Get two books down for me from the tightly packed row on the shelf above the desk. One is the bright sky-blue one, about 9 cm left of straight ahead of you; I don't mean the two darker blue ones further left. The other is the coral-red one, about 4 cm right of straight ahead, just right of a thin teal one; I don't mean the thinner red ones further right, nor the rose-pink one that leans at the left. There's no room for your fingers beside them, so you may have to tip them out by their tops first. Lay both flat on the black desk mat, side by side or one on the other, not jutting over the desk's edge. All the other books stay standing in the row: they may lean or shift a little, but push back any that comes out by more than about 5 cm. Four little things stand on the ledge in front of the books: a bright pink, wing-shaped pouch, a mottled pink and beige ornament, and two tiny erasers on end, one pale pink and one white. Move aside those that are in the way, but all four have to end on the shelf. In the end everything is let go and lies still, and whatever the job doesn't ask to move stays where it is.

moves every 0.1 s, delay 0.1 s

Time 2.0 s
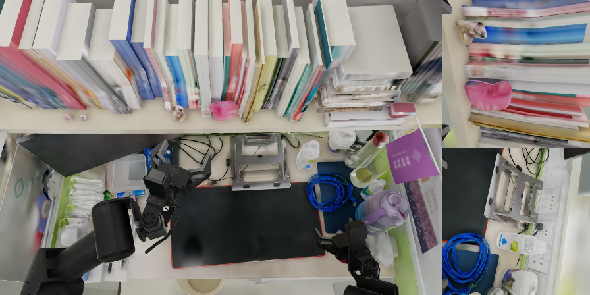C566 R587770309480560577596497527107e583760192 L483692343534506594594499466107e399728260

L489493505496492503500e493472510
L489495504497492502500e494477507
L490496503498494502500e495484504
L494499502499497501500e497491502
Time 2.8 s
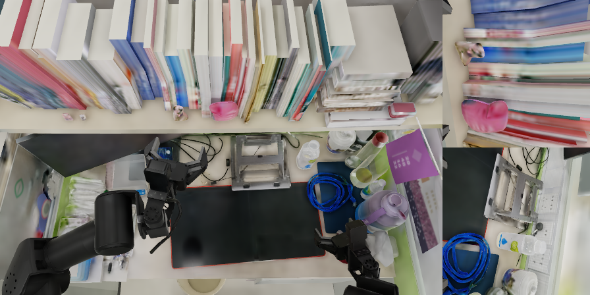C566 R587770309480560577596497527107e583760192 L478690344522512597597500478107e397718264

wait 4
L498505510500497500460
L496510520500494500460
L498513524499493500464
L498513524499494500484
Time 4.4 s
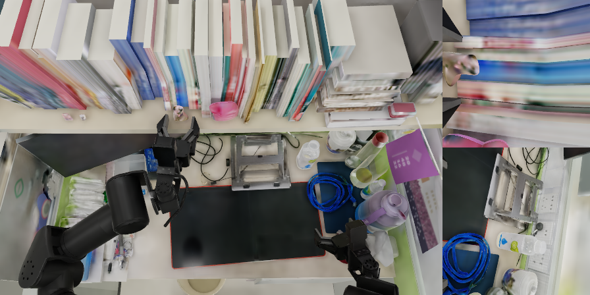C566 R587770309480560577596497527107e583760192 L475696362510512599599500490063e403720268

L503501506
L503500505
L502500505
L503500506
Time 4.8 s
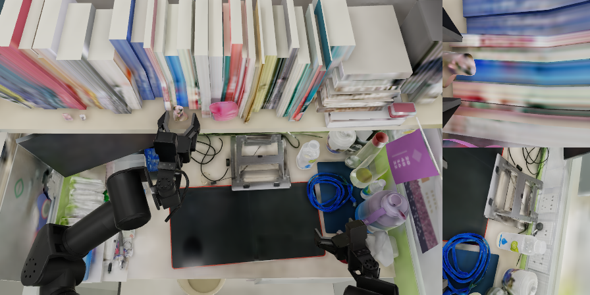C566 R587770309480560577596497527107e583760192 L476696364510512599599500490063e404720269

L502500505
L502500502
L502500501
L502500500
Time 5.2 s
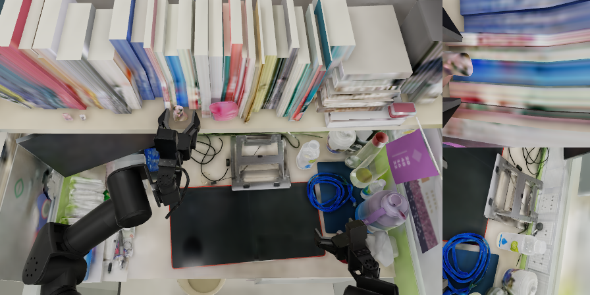C566 R587770309480560577596497527107e583760192 L476697366510512599599500490063e405720270

L502499500
L502499500
L502500499
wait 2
L501500500500499500495
L501500500500499500495
L500500500500500500490
L499500500500500500490
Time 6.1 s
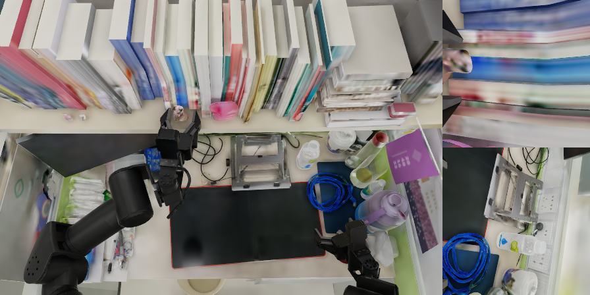C566 R587770309480560577596497527107e583760192 L477696366510512599599500490056e405720270

L499500500500500500490
L499500500500500500490
L499500500500500500490
L500500500500500500490
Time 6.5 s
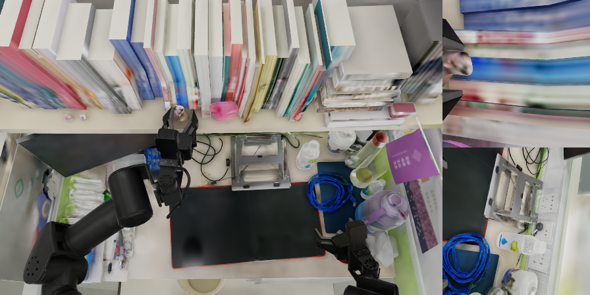C566 R587770309480560577596497527107e583760192 L476696366510512599599500490042e405720270

L500500500500500500490
L500500500500500500490
L500500500500500500495
L500500500500500500495
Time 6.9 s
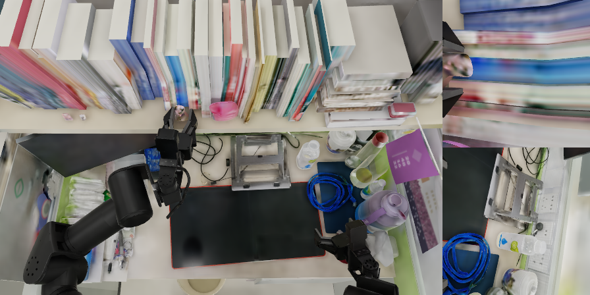C566 R587770309480560577596497527107e583760192 L476696366510512599599500490041e405720270

L494494498500500500495
L487487495500500500505
L476488497
L470493499
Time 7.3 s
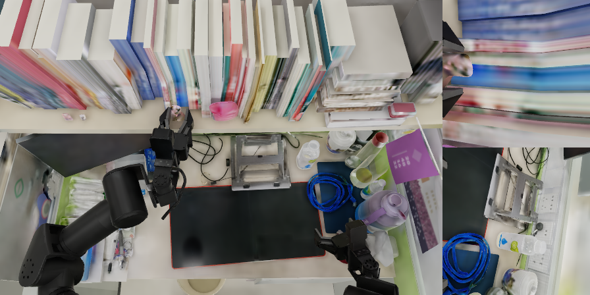C566 R587770309480560577596497527107e583760192 L472693364511512599599500489041e401718267

L466499500
L467500499
L466500500
L466500500
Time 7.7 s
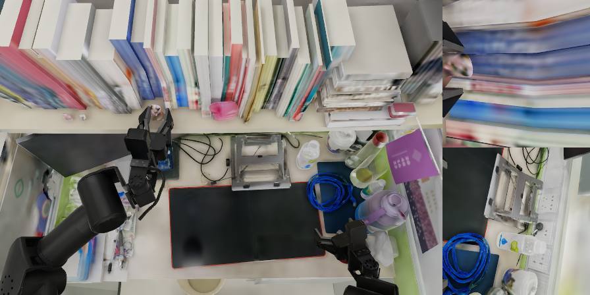C566 R587770309480560577596497527107e583760192 L458693364511512599599500489041e393716260

L466500500
L467500500
L467500500
L468500500
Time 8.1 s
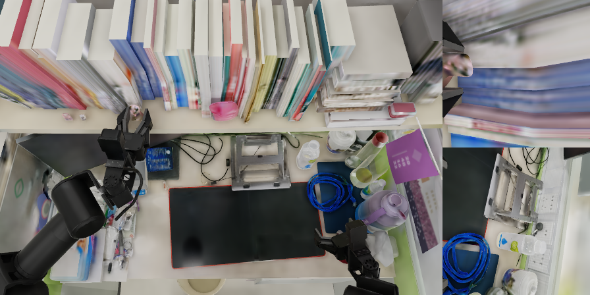C566 R587770309480560577596497527107e583760192 L445693364511511599599500489041e386713252

L478501500
L482502500
L484503501
L482502501
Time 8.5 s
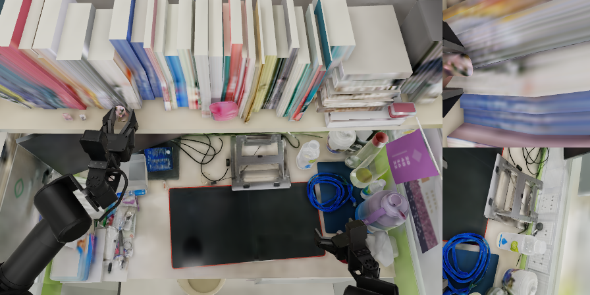C566 R587770309480560577596497527107e583760192 L437693363511512599599500489041e382711246

L487502501
L490503501
L492504501
L492504501
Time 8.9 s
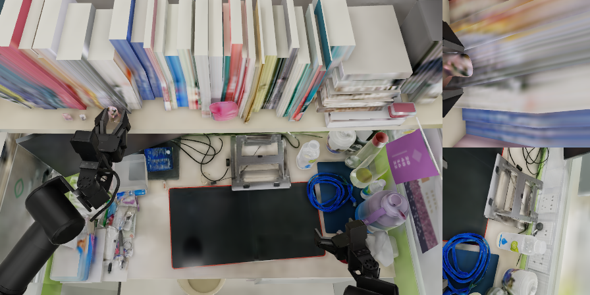C566 R587770309480560577596497527107e583760192 L433695364511512599599500489041e380710243

L493503502
L493503502
L493503501
L493503501
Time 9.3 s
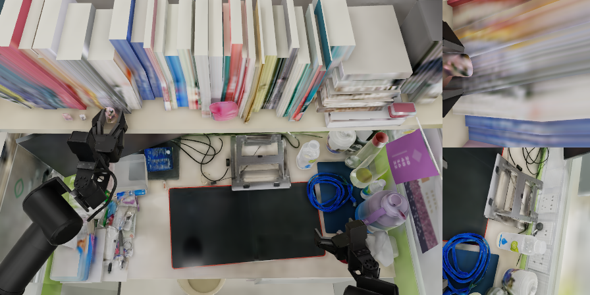C566 R587770309480560577596497527107e583760192 L431696364511512599599500489041e380710242

L495501501
L497500501
hold
hold
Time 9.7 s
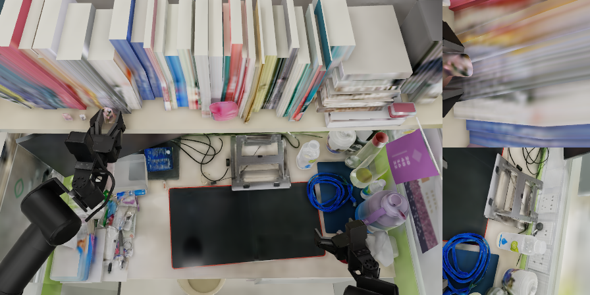C566 R587770309480560577596497527107e583760192 L430696364510512599599500490041e379710241

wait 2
L500500500500500500540
L500500500500500500540
L500500500500500500531
L500500500500500500512
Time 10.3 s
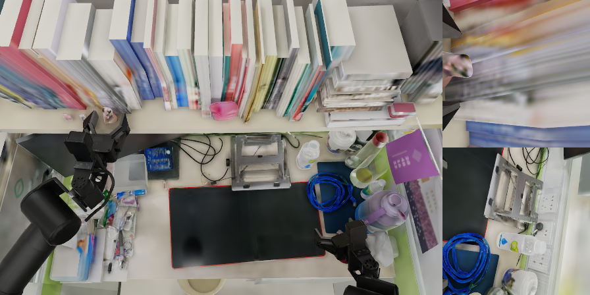C566 R587770309480560577596497527107e583760192 L430696364510512599599500490080e379710241

hold
hold
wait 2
L501497485
L502494470
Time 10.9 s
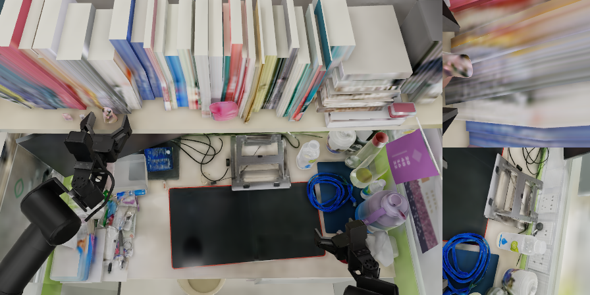C566 R587770309480560577596497527107e583760192 L430696362510512599599500490082e378708239

L503493465
L515496473500499501500
L527497480499498502500
L533497484500500502500
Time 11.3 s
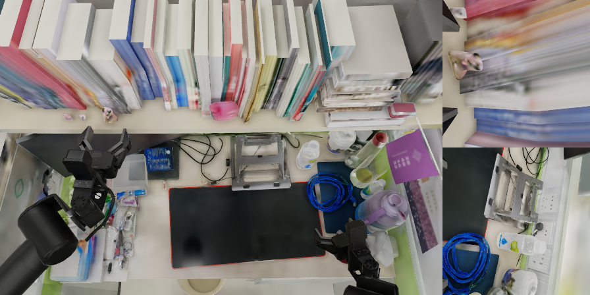C566 R587770309480560577596497527107e583760192 L434694351507513599600501493082e377706235

L535495491501500502500
L537498496500499502500
L540497498500499501500
L539497498500499501500
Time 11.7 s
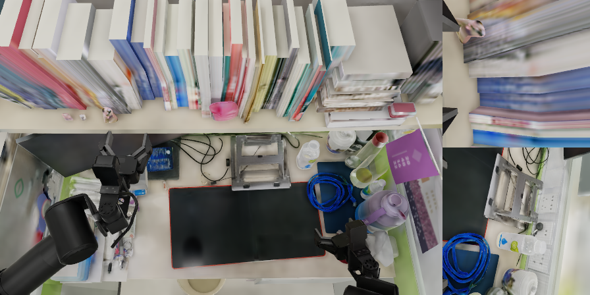C566 R587770309480560577596497527107e583760192 L448693349503512599600505496082e383711247

L541498498500500501500
L539498498500499502500
L538498498
L539498498500499502500
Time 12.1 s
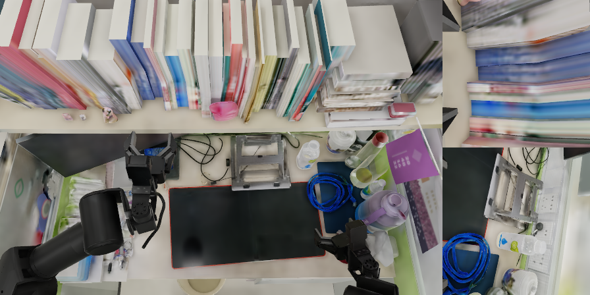C566 R587770309480560577596497527107e583760192 L463692349501513599600507498082e394716261

L537498498500498502500
L539498498501499502500
L539498499501499502500
L538499498500499502500
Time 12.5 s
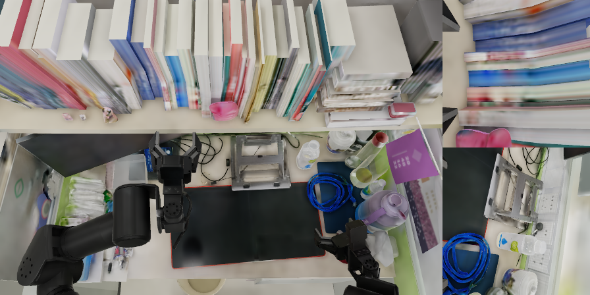C566 R587770309480560577596497527107e583760192 L477692348497512599600510502082e405715272

L538499498500499502500
L535499500500499503500
L521499499500497503500e493368506
L515497500501495505500e511369500
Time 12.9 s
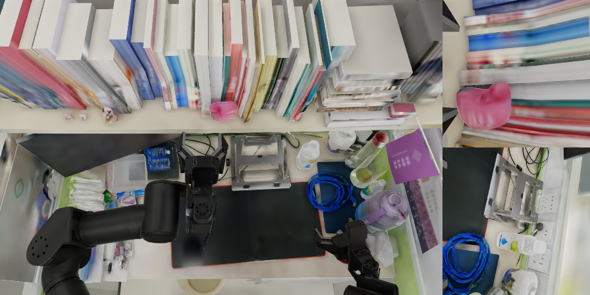C566 R587770309480560577596497527107e583760192 L492692348499513599600509500082e413698278

L506497502501494505500e517405496
L506496506502495505500e522443498
L512497506502498503500
L516501504
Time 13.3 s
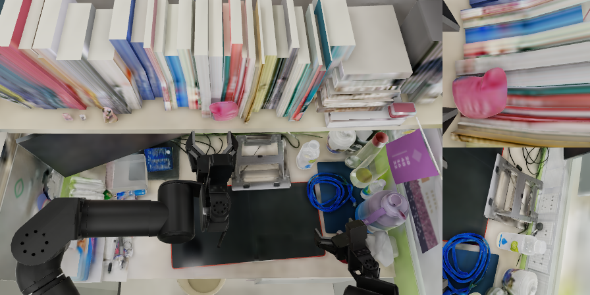C566 R587770309480560577596497527107e583760192 L497691349493512599599514505082e418672279

L513502504
L510502503
L508502502e513487500
L507502501e512484498
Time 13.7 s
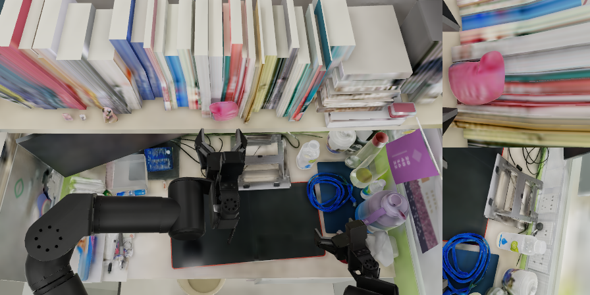C566 R587770309480560577596497527107e583760192 L501692351493513599599513505082e423670281

L506499501
L505500501
L506501501
L506501501e511489499
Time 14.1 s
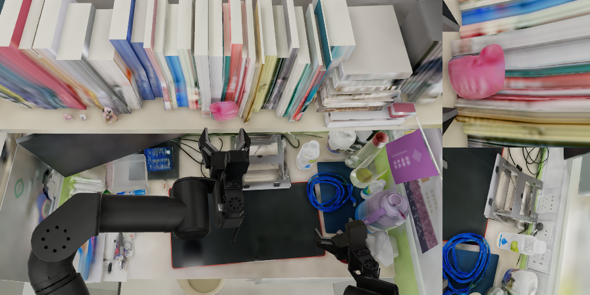C566 R587770309480560577596497527107e583760192 L503692351493512599599514505082e426666281

L504501501e509489498
hold
hold
hold
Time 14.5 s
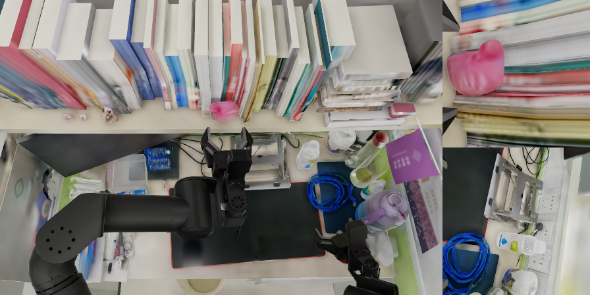C566 R587770309480560577596497527107e583760192 L504692351493512599599514505082e428664281

hold
L501501510502499500494
L501501518503499500494
L500503519502500501500
L500502511
L500502509502500500500
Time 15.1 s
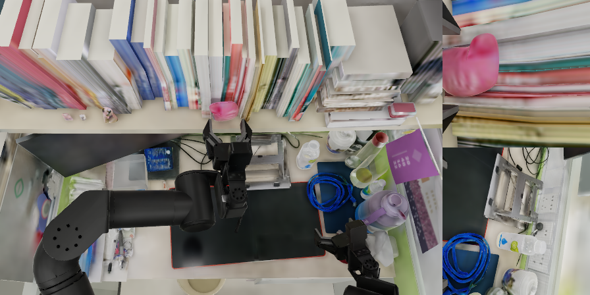C566 R587770309480560577596497527107e583760192 L504692358492509599599514506077e430665281

L501502510e507496500
L500503510e507494499
L500499507502499501500
L500500506
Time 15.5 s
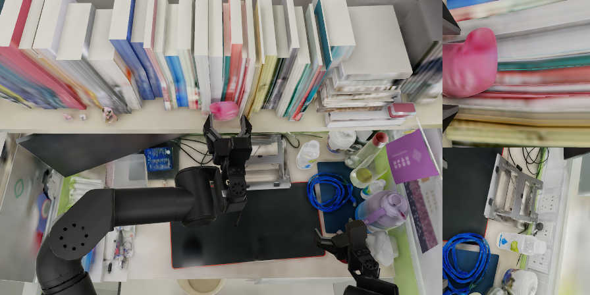C566 R587770309480560577596497527107e583760192 L504692361492507599599514507077e432664281

L500501506
L500501506
L500501506501500500500
L501502504
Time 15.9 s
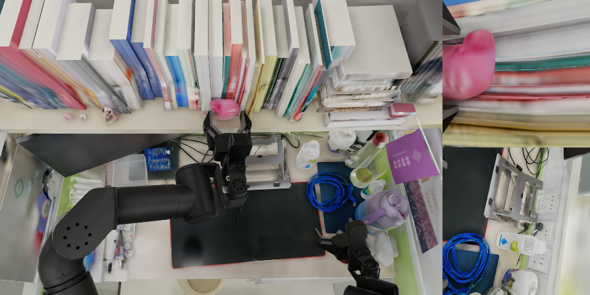C566 R587770309480560577596497527107e583760192 L504692364492505600599514507077e433665282

L501502502
hold
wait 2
L500501500500500501495
L500500500500500501495
